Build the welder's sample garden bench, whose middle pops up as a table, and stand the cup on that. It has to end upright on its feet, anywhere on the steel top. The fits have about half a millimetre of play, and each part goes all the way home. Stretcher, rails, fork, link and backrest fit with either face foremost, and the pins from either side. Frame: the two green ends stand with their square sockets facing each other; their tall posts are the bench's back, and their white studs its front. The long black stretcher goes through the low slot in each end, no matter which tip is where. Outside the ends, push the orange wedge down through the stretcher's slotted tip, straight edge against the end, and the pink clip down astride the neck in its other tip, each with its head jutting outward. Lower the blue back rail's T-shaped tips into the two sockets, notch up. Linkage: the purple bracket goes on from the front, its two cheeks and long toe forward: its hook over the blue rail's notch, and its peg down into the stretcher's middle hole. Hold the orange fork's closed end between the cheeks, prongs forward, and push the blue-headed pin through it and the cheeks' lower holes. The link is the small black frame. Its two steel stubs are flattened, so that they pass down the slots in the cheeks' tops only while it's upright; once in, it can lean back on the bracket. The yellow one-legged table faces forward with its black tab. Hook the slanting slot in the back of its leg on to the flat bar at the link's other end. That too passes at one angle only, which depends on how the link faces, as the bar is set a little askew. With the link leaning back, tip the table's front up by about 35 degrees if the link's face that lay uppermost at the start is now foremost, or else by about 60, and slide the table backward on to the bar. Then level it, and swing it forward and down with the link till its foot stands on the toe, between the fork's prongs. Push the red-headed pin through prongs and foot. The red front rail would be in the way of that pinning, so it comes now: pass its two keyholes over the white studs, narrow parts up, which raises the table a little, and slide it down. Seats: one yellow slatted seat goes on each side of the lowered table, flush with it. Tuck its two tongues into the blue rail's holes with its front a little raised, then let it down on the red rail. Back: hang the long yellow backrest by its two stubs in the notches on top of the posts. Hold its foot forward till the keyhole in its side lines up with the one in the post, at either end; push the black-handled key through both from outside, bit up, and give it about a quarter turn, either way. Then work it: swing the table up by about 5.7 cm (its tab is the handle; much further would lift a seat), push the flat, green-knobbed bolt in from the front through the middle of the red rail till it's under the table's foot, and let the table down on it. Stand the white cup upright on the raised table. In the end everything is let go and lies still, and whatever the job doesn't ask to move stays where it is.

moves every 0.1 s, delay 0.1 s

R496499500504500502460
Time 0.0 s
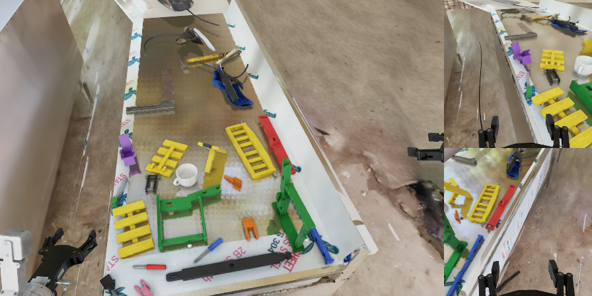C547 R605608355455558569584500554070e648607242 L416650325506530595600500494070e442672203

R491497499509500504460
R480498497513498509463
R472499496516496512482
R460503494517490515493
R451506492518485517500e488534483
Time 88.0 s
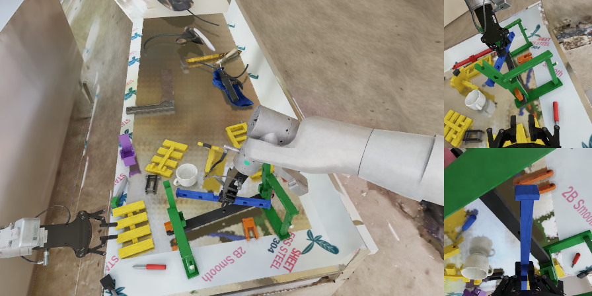C547 R498648347466594503485498401009e581570298 L443638320587540530513540410018e393596223

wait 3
R501501500
R501500501
R501500501500494501491
R501499500499489501491
R502500501500489500491
R500500502501489499491
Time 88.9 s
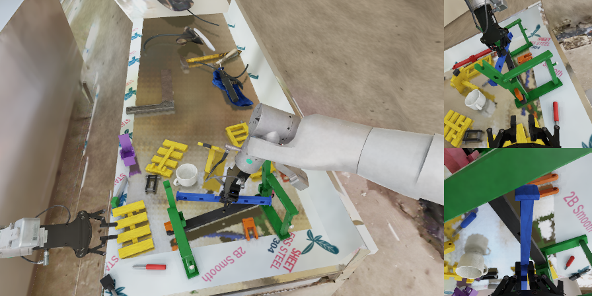C547 R499648347465594499496498400009e580570298 L443638320587540530513540410018e393596223

R500500500500489499491
R500500500500489500491
R500500501500489500491
R501501501500489500491
R500501500500488500491
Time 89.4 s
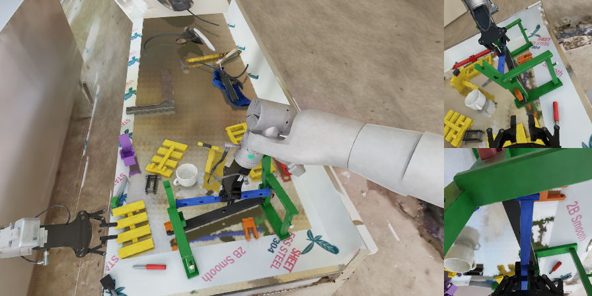C547 R499648347466594493517499401009e576570298 L443638320587540530513540410018e393596223

R501502500500488499491
R500502500500489499491
R500502500499489500491
R500501500499494500491
hold
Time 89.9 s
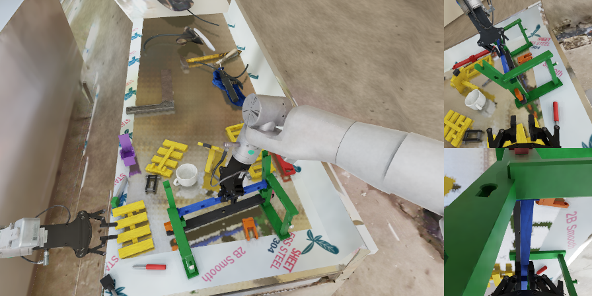C547 R499648347469594486536498407009e572572299 L443638320587540530513540410018e393596223

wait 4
R501501500
R501503500
R501505500
R501506500
R500506500
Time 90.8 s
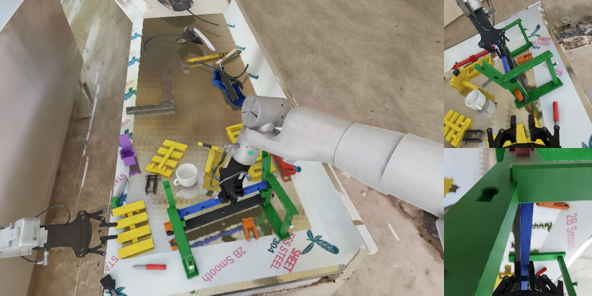C547 R499649347469594485537498407009e572573299 L443638320587540530513540410018e393596223

R500506500
R501506500
R501506500
R500506500
R500507500
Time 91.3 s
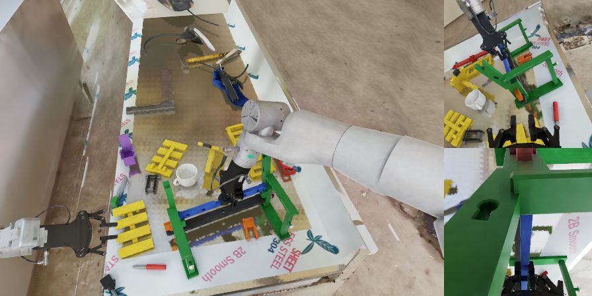C547 R499652347469594485537498407009e572574300 L443638320587540530513540410018e393596223

R500507500
R500506500
R500506500
R500504500
R500502500
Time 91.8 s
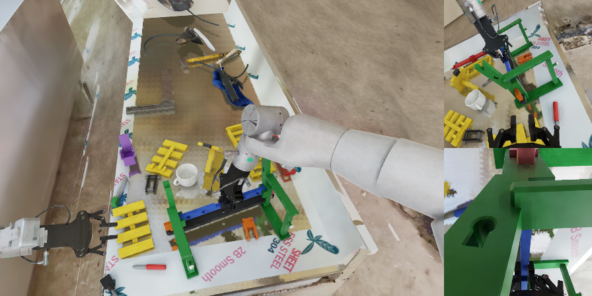C547 R499655347469594485537498407009e572575300 L443638320587540530513540410018e393596223

hold
hold
R500501500500499500520
R500501500500499500520
R500501500499500499516
hold
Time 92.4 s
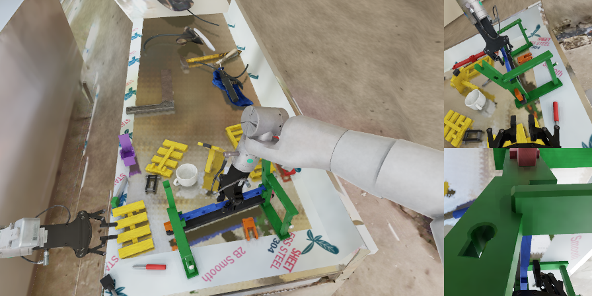C547 R499655347469594485538497407027e572576300 L443638320587540530513540410018e393596223

hold
hold
hold
R503491501 L499497507499497500536
R505482503501501501500 L498494515498494499536
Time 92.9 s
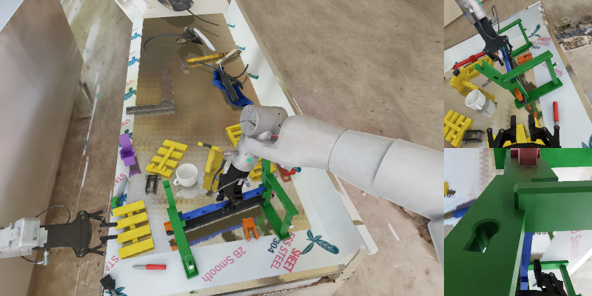C547 R499655347470594484538497407028e572575300 L442638320586540531514540409024e393596224

R509470503502503502500 L496490525498491498524
R512464501501505502500 L495488532497488498507
R514454495501509503500 L494487541496483498500
R517449489501513504500 L493485547495480497500
R519444485502515505500 L491487553493476497500
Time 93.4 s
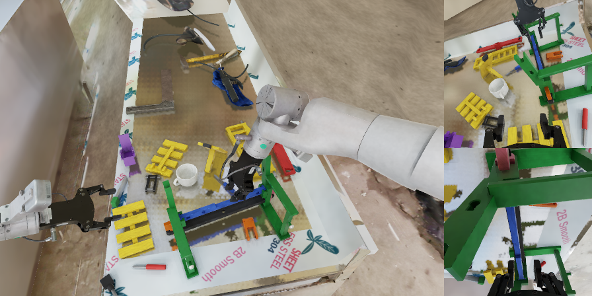C547 R504642347467594487530498405028e578568297 L440635334580539545533534412054e394594227

R521443483502516506500 L490489558492471496500e504499514
R519448483502514505500e537471469 L491493556492470496500e504502515
R517453485502513505500e530476471 L494498553492470495500
R515462488502511503500 L495505548491469495500
R513467490502509503500 L497509544491470496500
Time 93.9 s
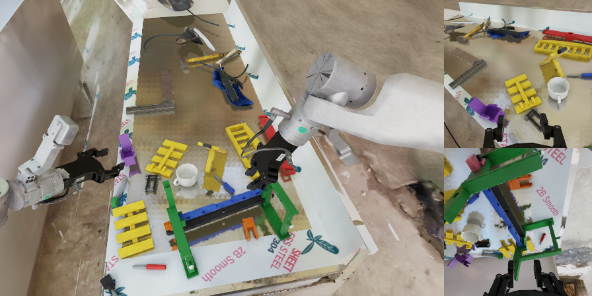C547 R514616338458591500501501400028e598554284 L432630366545543578581516444054e397592237

R509475491501507503500 L498516538490470496500
R507479493501505502500 L498520534490470496500
R503488496 L498524528491472497500e519512537
R500494498 L500525523492474497500e522516537
R499498499 L502528517493477496500
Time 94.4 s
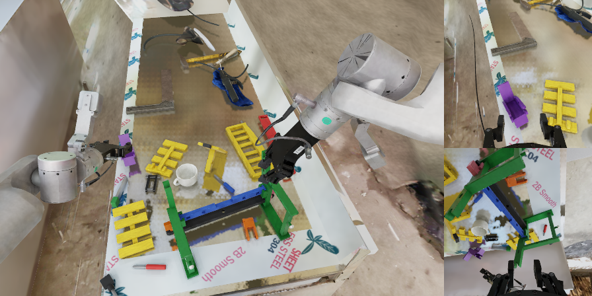C547 R518607335456590506491502400028e604550278 L428637383505554584599505491054e404592252

L502528513493480497500
L501525508494483497500
L501522505495485497500
L501519501496489498500
L502517500497491499500
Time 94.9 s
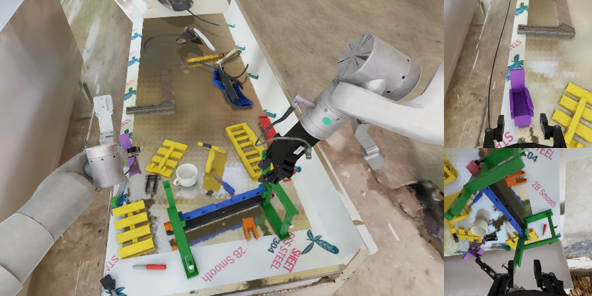C547 R518607335456589505492502400028e604550277 L428651388479565573596499529054e415597266

L500509500499495500500
L501503500
hold
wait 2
L498503504
L497507508
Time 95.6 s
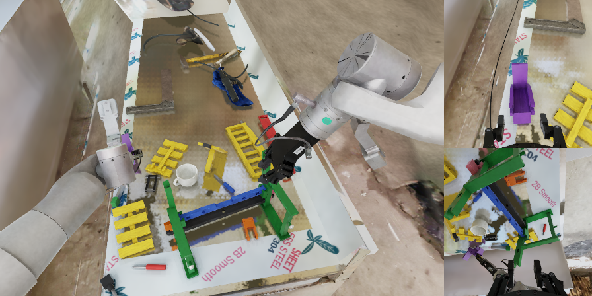C547 R518607335456589505492502400028e604550277 L428655388474566571594500534054e418599269

L497510509
L498510509499500500500
L498509508
L497508507
L497508506
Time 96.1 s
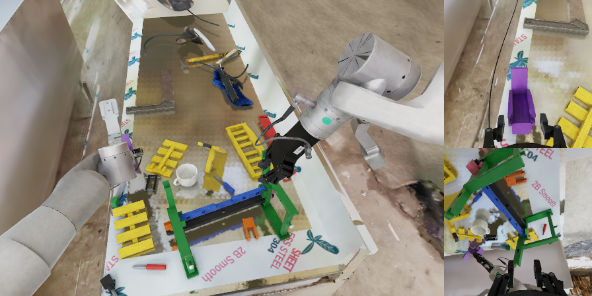C547 R518607335455589506492502400028e604550277 L427658393475566571594499534054e421601272

L497507506
L497507506
L497507506
L499505503499500500460
L500503501499500500460
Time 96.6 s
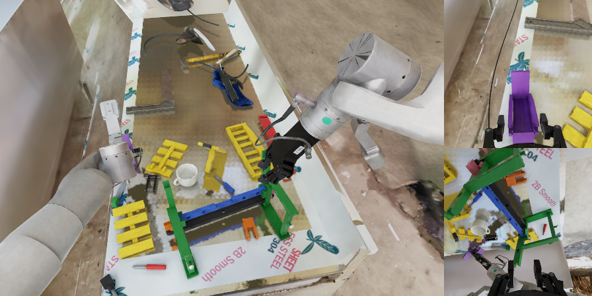C547 R518607335455589506492502400028e604550277 L426661396475566571594499534054e424603274

L500501500500500500460
L500501500500500500460
L500501500500500500460
L500499500
L500496500
L500492500
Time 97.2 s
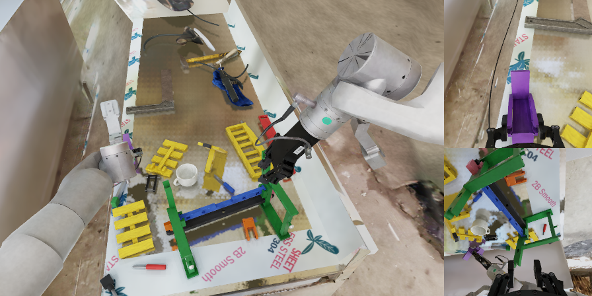C547 R518607335455589506492502400028e604550277 L426662396475566570594500534042e425603274

L500489500
L500486500
L499484500
L499489501
L499494501
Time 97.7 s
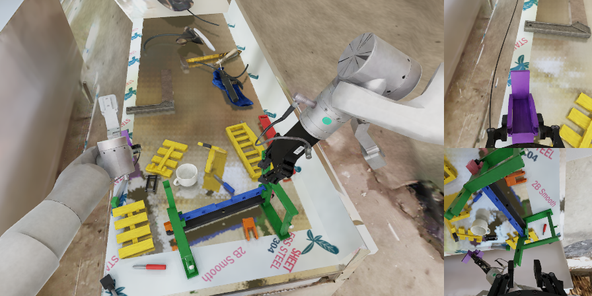C547 R518607335455589506492502400028e604550277 L426657396475567570594500534042e424601274

hold
hold
hold
hold
hold
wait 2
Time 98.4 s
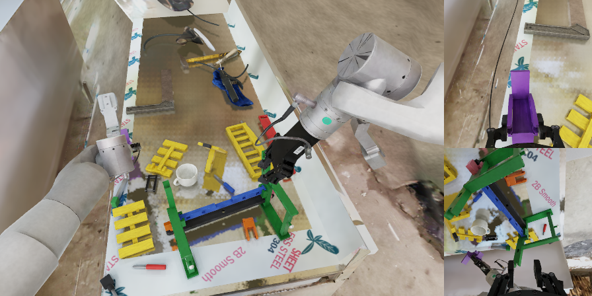C547 R518607335455589506492502400028e605551277 L426656396475566570594500534042e424600274

hold
R507499499500500502500 L503493498499503501490
R514498499500500504500 L507486496499507503490
R523497499501500507500 L512475493499511506490
R530498498501500508500 L515470490498514507490
R535497498501501509500 L521462487497519510490
R535496496501501510500 L524458483497523512490
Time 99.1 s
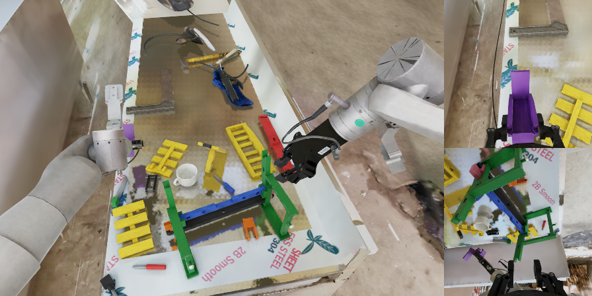C547 R527605334446584507491503400028e616555273 L431646392482567572598510516042e420593270

R531497496500500510500 L530457478497527514490e487477483
R528498496500500509500 L531457475496530516490e490475483
R522499497500500506500 L535461475495531515490
R517499497500500505500 L533463475495530516490
R509500498e510513497 L531470474495530517490
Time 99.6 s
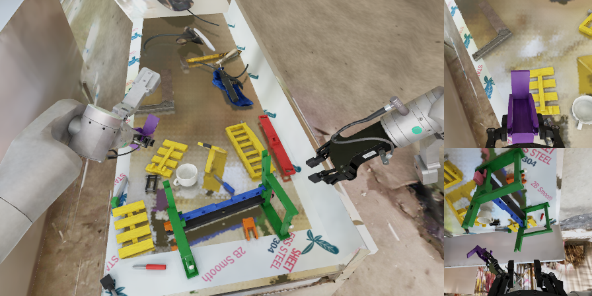C547 R541603333435575508491502400028e630564266 L447627381501571570587534464042e417580262

R503502499e505509500 L532473474495530517490
R499502498 L532478474495530517490
R500503498 L531482474495530517490
R500502499 L530489473494530517490
L530493474494530517490
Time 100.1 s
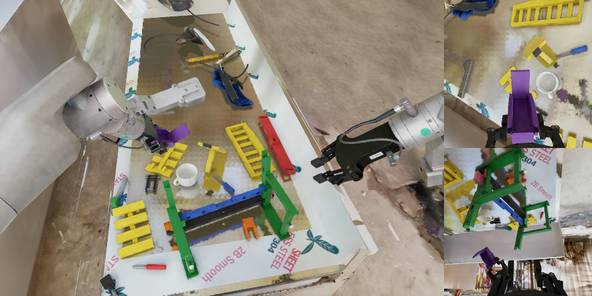C547 R542603333433574508490502400028e632567265 L464616367515581557540548422042e423564257

L530498475495530517490e515489503
L530501475495530517490e515493505
L533506474494531516490
L533510474494531517490
L531514475494530517490
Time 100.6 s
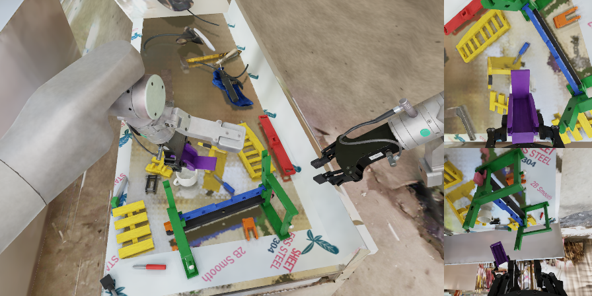C547 R543603333433574508491502400028e632567265 L480617353516591538477541412042e431558259

L532518475494530517490
L532524476494530517490
L532529475494531517490
L530535475494529516490e533497510
L529538477494527515490e535498509
